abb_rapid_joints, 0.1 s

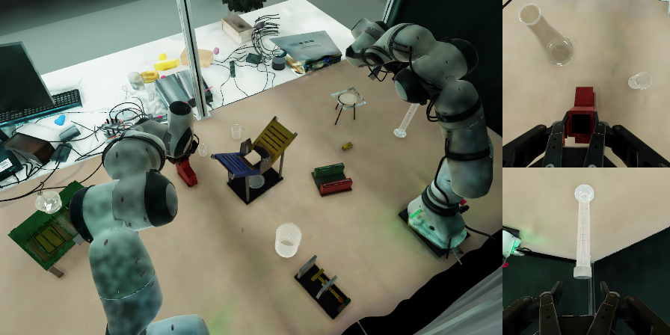R joints 35 35 -55 -99 -17 82 -52, 429 -765 286, -72 -44 -55, 52 -85 0, 61. L joints -15 34 -14 -97 27 138 -54, 658 235 128, 21 6 -98, 18 -98 -3, 37. Camera -189 381 1154, 52 -29 -80, -49 -87 0
T_ROB_R: MoveAbsJ [35.4,34.7,-54.7,-98.9,-16.6,82.0,-52.1], vmax, fine, tool0;
T_ROB_R: g_MoveTo 61.5;
T_ROB_L: MoveAbsJ [-14.7,34.2,-14.4,-97.1,26.9,137.8,-53.9], vmax, fine, tool0;
T_ROB_L: g_MoveTo 36.9;

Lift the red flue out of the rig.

T_ROB_R: g_MoveTo 61.7;
T_ROB_L: MoveAbsJ [-15.2,33.7,-13.0,-99.1,29.0,142.0,-56.3], vmax, fine, tool0;
T_ROB_L: g_MoveTo 0.2;
